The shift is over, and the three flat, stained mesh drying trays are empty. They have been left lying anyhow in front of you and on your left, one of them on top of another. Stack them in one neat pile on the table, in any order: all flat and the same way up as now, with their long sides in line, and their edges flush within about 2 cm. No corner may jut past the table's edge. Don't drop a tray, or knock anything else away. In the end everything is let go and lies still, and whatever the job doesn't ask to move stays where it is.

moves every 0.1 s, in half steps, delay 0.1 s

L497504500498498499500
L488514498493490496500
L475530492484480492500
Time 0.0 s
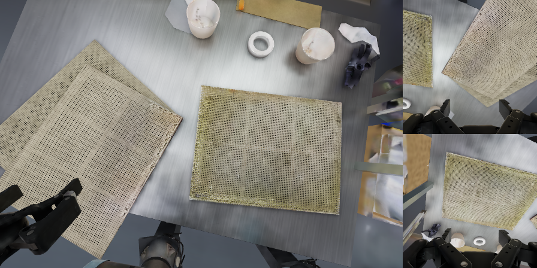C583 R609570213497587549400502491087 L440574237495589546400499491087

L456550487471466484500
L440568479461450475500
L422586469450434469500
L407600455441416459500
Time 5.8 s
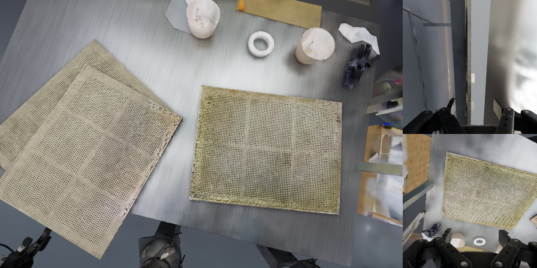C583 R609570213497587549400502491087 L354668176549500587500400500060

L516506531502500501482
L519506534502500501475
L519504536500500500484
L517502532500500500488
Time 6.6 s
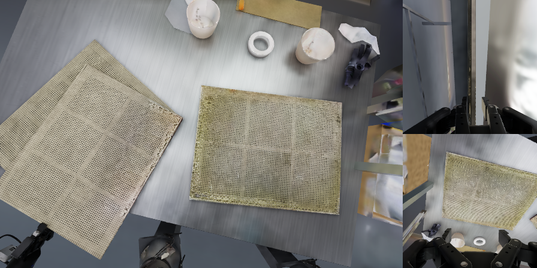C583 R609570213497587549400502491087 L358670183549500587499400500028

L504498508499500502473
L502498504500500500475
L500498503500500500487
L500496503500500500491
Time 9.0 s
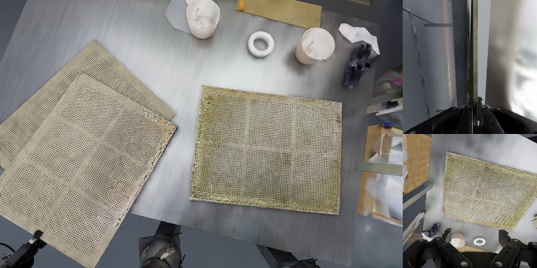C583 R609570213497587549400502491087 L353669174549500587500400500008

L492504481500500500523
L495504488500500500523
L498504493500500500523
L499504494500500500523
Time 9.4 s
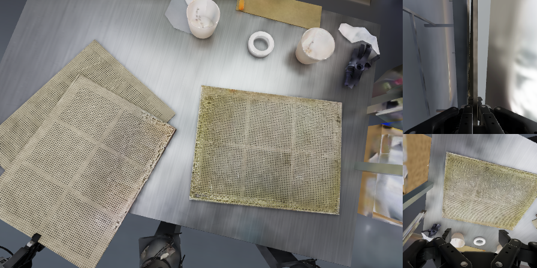C583 R609570213497587549400502491087 L352669172549500587500400500016

L501504496500500500515
L501504496
L503504497
hold
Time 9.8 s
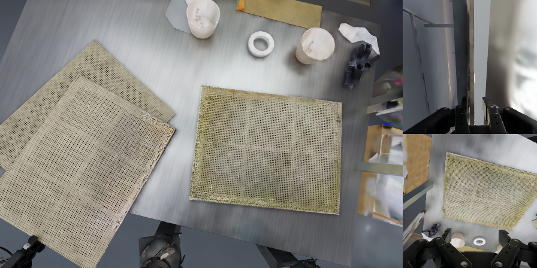C583 R609570213497587549400502491087 L352669172549500587500400500031

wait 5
L505500509
L509500518
L511500525
L513498529
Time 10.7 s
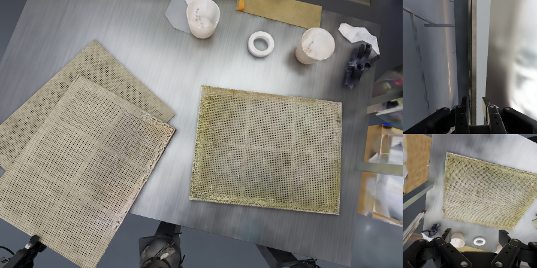C583 R609570213497587549400502491087 L353670172549500587500400500031

L513498529
L511498527
L510498526
L509498523
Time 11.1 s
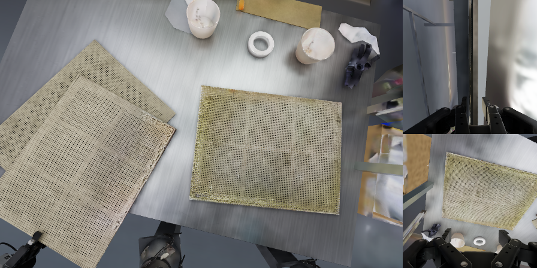C583 R609570213497587549400502491087 L354670175549500587500400500031

L508498522
L509498520
L508498519
L506498518
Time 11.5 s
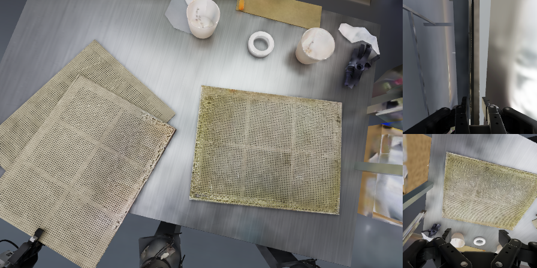C583 R609570213497587549400502491087 L356670178549500587500400500031

L506498515
L504496514
L503496513
L503496513
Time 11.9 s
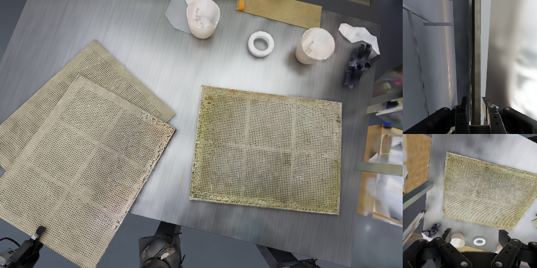C583 R609570213497587549400502491087 L357670179549500587500400500031

L502496510
L502498510
L502498510
L502498510
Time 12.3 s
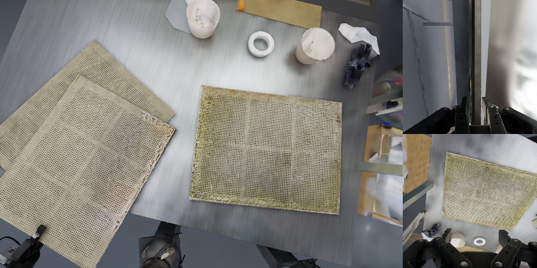C583 R609570213497587549400502491087 L357670180549500587500400500031

L502498510
L502496510
L502496510
L502496510
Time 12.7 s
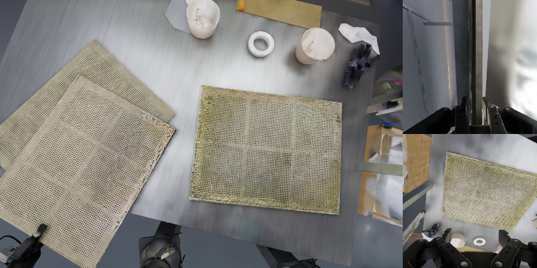C583 R609570213497587549400502491087 L358671181549500587500400500031

L502496510
L502498510
L501498508
L499498507
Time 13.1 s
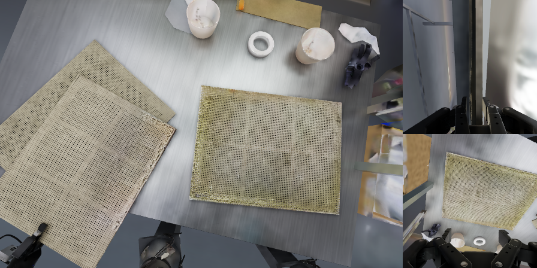C583 R609570213497587549400502491087 L358671182549500587500400500031

L499498504
L499496504
L497496503
hold
hold
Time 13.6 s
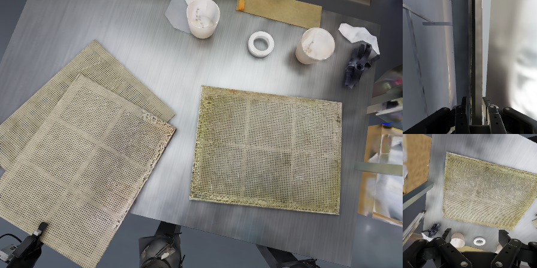C583 R609570213497587549400502491087 L358670183549500587500400500031

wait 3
L500496500500500500491
L501490498500500500491
L501490498500500500468
L501492498500500500468
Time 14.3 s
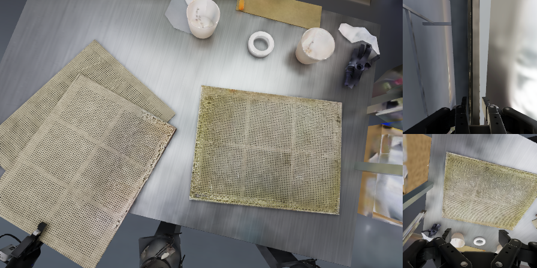C583 R609570213497587549400502491087 L358670183549500587500400500028

L501496498500500500475
L501498498500500500477
L501500498500500500488
L501500498501500498492
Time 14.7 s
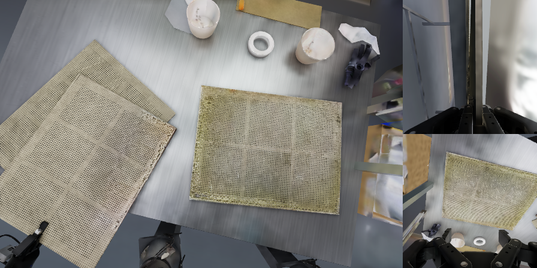C583 R609570213497587549400502491087 L358669183549500587500400500008

L501500498501500498491
L501500498500500500491
hold
hold
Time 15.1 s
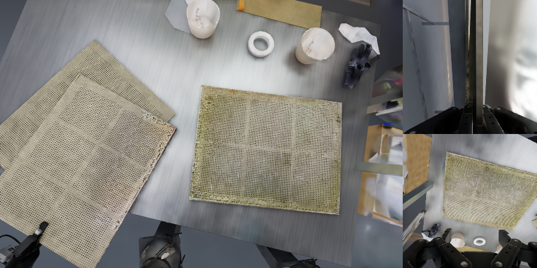C583 R609570213497587549400502491087 L358668183549500587500400500008

hold
hold
L500490500
L498478499
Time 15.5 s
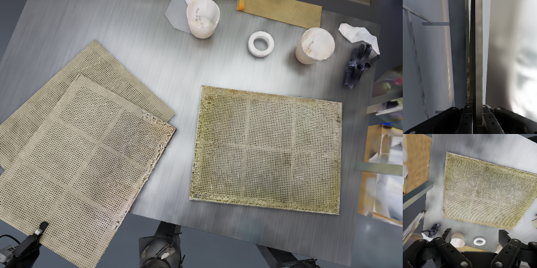C583 R609570213497587549400502491087 L358669183549500587500400500008

L498468496
L497458495501500498491
L495454493
L495452493504500498491
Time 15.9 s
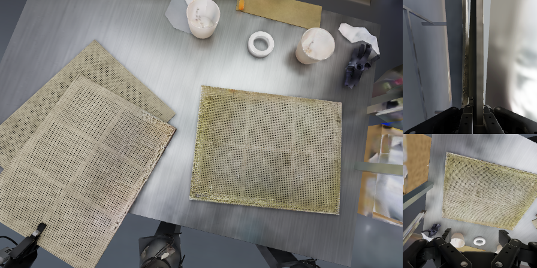C583 R609570213497587549400502491087 L358665182549500587500400500009

L495450493
L495448493
L495448493
L495448493504500498490
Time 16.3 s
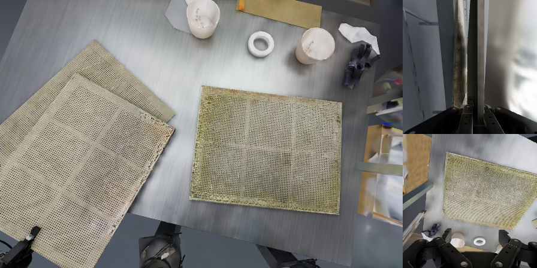C583 R609570213497587549400502491087 L357661182549499587499400499009

L495448493
L495448493
L497460495
L498470496
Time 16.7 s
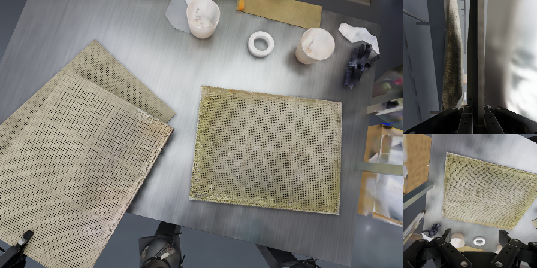C583 R609570213497587549400502491087 L357655181549497587499400498009

L497480497
L498488499
L498492499
L500494500
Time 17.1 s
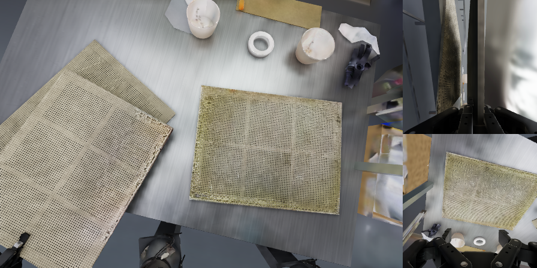C583 R609570213497587549400502491087 L357653180549497587498400497009

L500494500
L500496500
hold
hold
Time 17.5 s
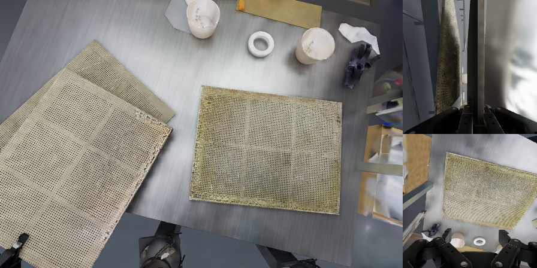C583 R609570213497587549400502491087 L357652180549497587498400497009

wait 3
L502500507500502500490
L508500528500506500490
L520498561500512500490
L536496602500522500490
L557492642499530502490
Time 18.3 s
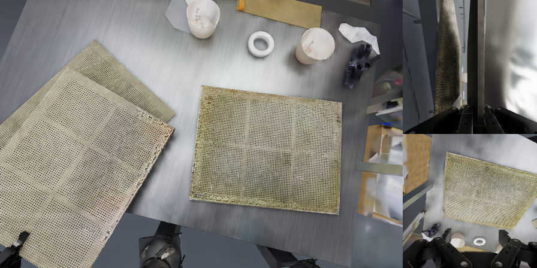C583 R609570213497587549400502491087 L358652183551497586499400497009

L583490679497538500490
L612488711497546500490
L647486734496554502490
L623488684497544500490
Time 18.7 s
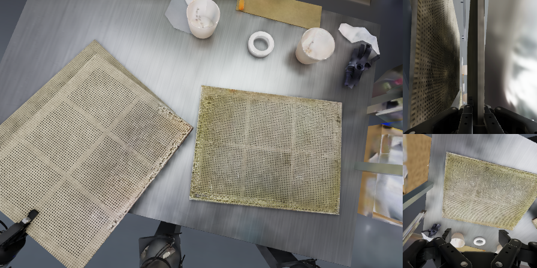C583 R609570213497587549400502491087 L366651203563498578499400498009

L652486693499548502490
L684484695497552503490
L653488654499542502490
L694486664499550502490
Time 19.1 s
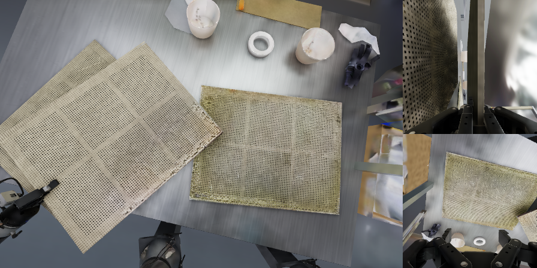C583 R609570213497587549400502491087 L384649227578499563499400499009

L732484665499556502490
L694486629499546502490
L736484629499552502490
L769482617499556502490
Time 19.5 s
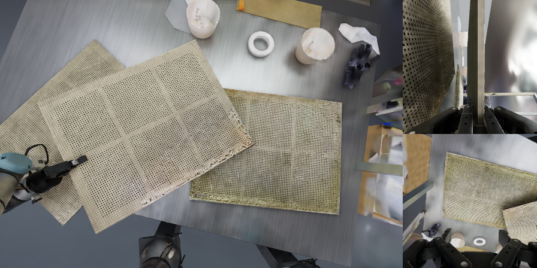C583 R609570213497587549400502491087 L411647248590500543500400500009

L719486589499546502490
L756484579499552502490
L780482559500556503490
L727486542500544503490
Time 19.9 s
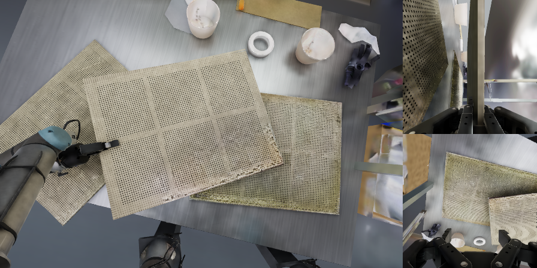C583 R609570213497587549400502491087 L436645259597501525501400500009

L754484525500548503490
L765484505500550500490
L712488498500540500490
L727486482500544500490
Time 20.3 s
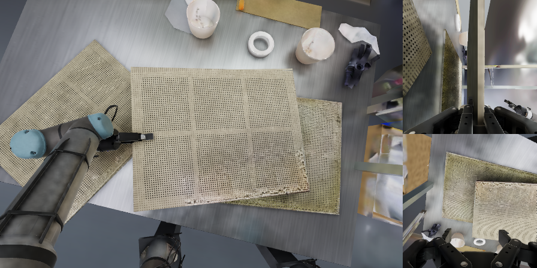C583 R609570213497587549400502491087 L471643263600502502502400500009

L727486466500544500490
L734484451500546500490
L726484440500546500490
L700486436500540500490
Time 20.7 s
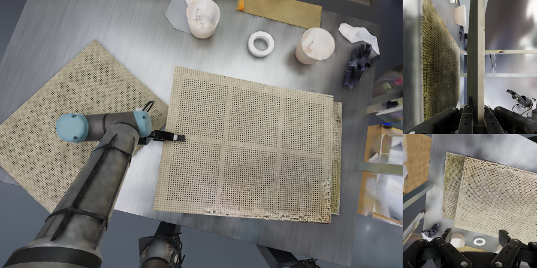C583 R609570213497587549400502491087 L494641260599502486502400500009

L663488440500534500490
L619492453500524500490
L575496468500516500490
L544498482500508500490
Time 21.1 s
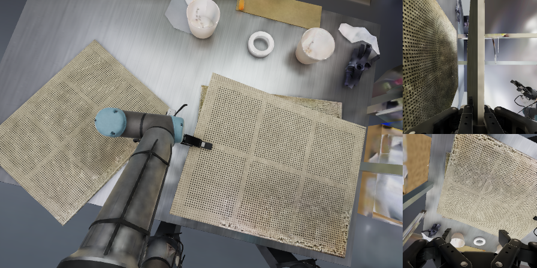C583 R609570213497587549400502491087 L514640253596502472502400500009

L523500491
L511500496
L507500498
hold
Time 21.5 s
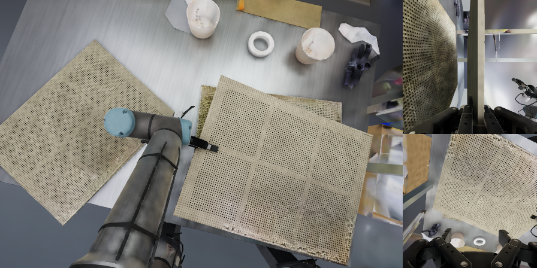C583 R609570213497587549400502491087 L518640251595502469502400500009

hold
hold
hold
hold
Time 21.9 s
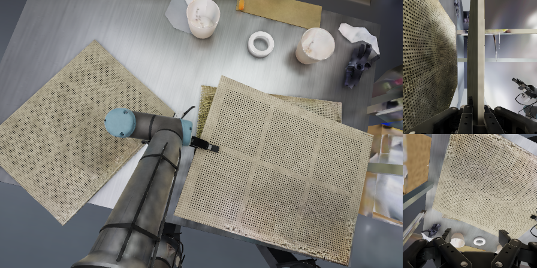C583 R609570213497587549400502491087 L519640251595502469502400500009

hold
L500500503502500501490
L501500506502500504490
L500500510502498507490
L500500513504496508490
L501500514502496510490
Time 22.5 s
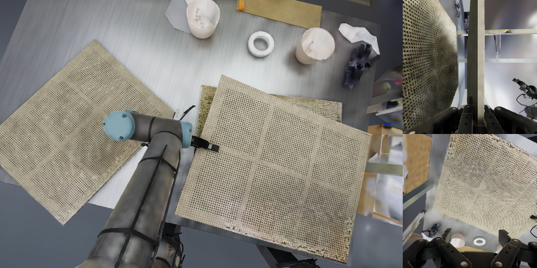C583 R609570213497587549400502491087 L519640252595503470503400499009

L501498514502494510490
L503498515502492510490
L503498515502492507490
L503498515502490507490
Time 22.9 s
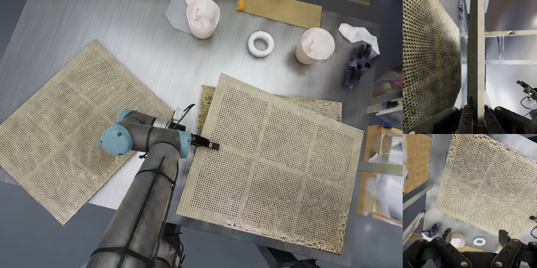C583 R609570213497587549400502491087 L519640253596507471507400498009

L501496514502490504490
L501496514502490504490
L501496514502490504490
L501496514502490504490
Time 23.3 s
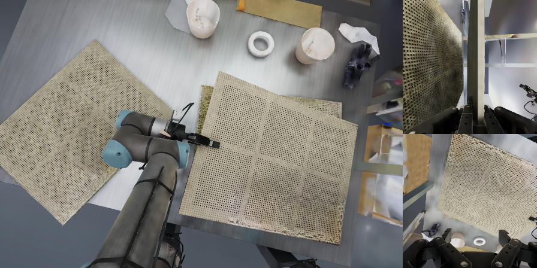C583 R609570213497587549400502491087 L519640255596510475510401498009

L501496514500490503490
L501498511500490503490
L501498511500490503490
L501498511500490503490
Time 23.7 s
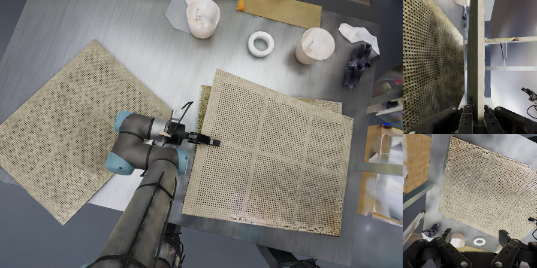C583 R609570213497587549400502491087 L520639256597512479512401497009

L501498511500490500490
L501500508500490500490
L501500508500490500490
L501500506500490500490
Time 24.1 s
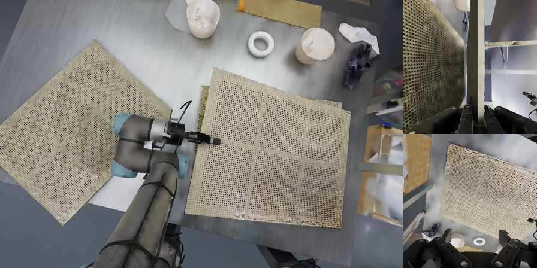C583 R609570213497587549400502491087 L520639257598513483513401498009

L499500504500490500490
L500502503500490500490
L499504502500490500490
L499516502500492500490
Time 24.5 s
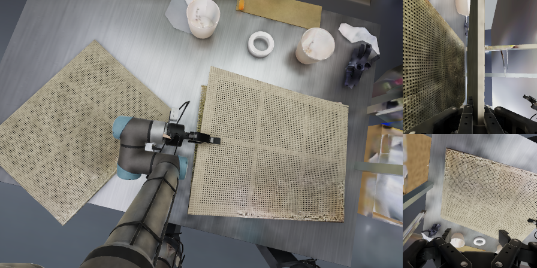C583 R609570213497587549400502491087 L520639258598514488514401498009

L497528500
L497538500500496503490
L497544500
L497540500
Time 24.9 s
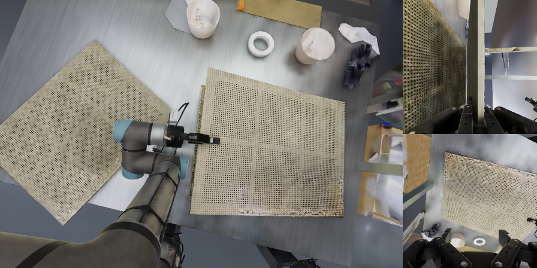C583 R609570213497587549400502491087 L520642258598514490514401498009

L497534500
L494536501499500504514
L493540502501500508500
L490544502501500511509
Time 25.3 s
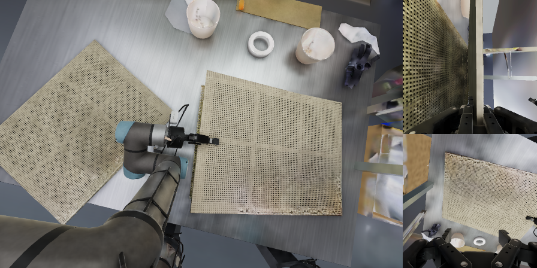C583 R609570213497587549400502491087 L520646258598515490515401498008

L489548501501500514509
L482542503503500513505
L475536502501500511500
L466530503501500511500
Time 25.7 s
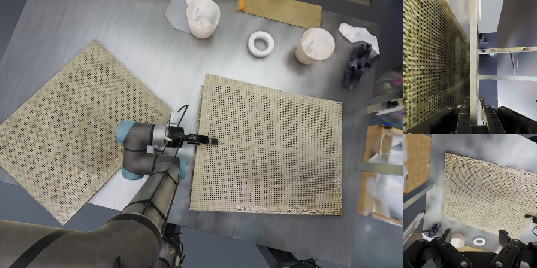C583 R609570213497587549400502491087 L518651258597520490520402498018

L461524504501500511500
L462522505501500514505
L466520503502500520505
L472522503502500525510
